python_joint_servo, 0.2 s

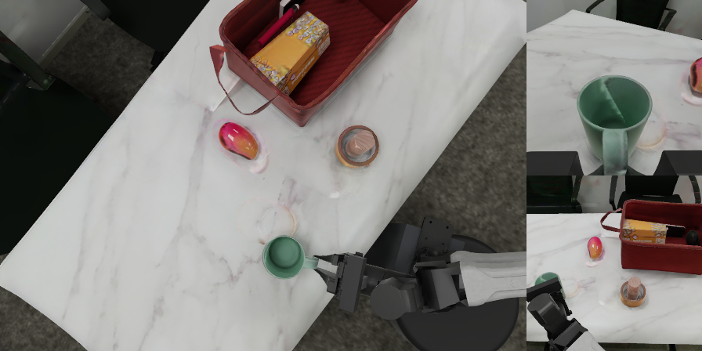R joints 28 43 17 -3 20 8, 252 74 80, 89 8 -45, 11 -99 4, 19. Camera 391 17 944, 3 -10 -99, -95 -31 0
arm.servo_j([0.487, 0.743, 0.294, -0.054, 0.356, 0.145])
arm.gripper.move(0.019)

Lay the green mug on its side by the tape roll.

arm.servo_j([0.502, 0.884, 0.528, -0.212, 0.402, 0.075])
arm.gripper.move(0.000)
